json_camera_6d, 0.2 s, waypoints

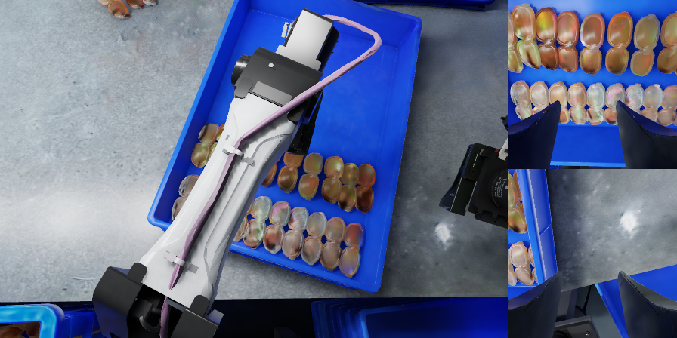R 333 57 544, 7 -5 100, 96 29 -5, 55. L 34 -48 584, 5 -2 100, 96 26 -5, 56. Camera 706, 4 -33 -94
{"right": {"position": [0.333, 0.057, 0.544], "rotation": [0.286, -0.956, -0.069, 0.956, 0.289, -0.047], "gripper": 0.055}, "left": {"position": [0.034, -0.048, 0.584], "rotation": [0.263, -0.964, -0.029, 0.963, 0.265, -0.045], "gripper": 0.056}}

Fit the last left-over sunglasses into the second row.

{"right": {"position": [0.333, 0.057, 0.545], "rotation": [0.286, -0.956, -0.069, 0.956, 0.289, -0.047], "gripper": 0.056}, "left": {"position": [0.023, -0.049, 0.571], "rotation": [0.290, -0.955, -0.060, 0.954, 0.294, -0.064], "gripper": 0.056}}
